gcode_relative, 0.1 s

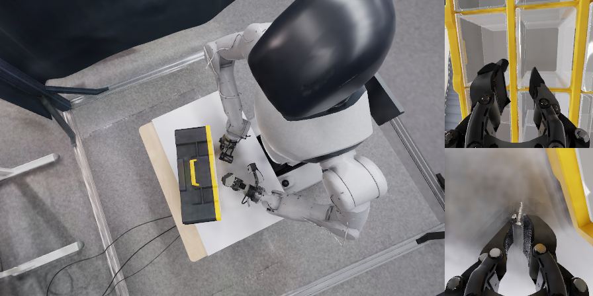R 205 -109 14, 32 11 -94, 70 -70 16, 11. L 285 57 190, 63 -77 14, 16 -5 -99, 23. Camera 323 128 1244, -8 -19 -98, -90 43 -1

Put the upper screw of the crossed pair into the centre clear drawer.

T1 G91 G1 X0.0 Y0.0 Z0.0 A0.0 B0.0 C0.0 S10.6
T2 G91 G1 X0.3 Y0.5 Z0.0 A0.0 B0.0 C0.0 S23.4
